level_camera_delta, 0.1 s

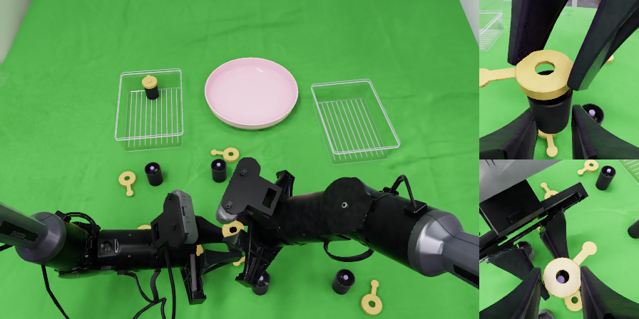R -6 547 261, -59 76 27, 36 -5 93, 32. L -11 599 260, 90 37 21, 23 0 -97, 27. Camera 688, 0 82 57, 100 0 0

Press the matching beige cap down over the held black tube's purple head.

R497497499501500501487 L500500500500500500487
